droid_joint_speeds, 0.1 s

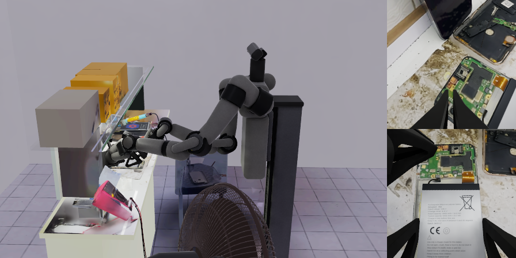R joints 16 -27 -22 -116 -28 72 8, 576 -33 21, 69 -3 -73, -4 -100 1, 67. L joints -33 11 -29 -72 7 31 -39, 672 -7 23, 42 -66 -63, -84 -54 0, 5. Torso joints 676. Base. Camera 269 1701 810, 1 -94 -34, -100 -1 0

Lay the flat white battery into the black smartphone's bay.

[0.00, 0.01, 0.00, 0.01, 0.00, 0.01, -0.02, 0.37, 0.00, 0.00, 0.00, 0.00, 0.00, 0.00, 0.00, 0.93, 0.000, 0.000, 0.000, 0.00]
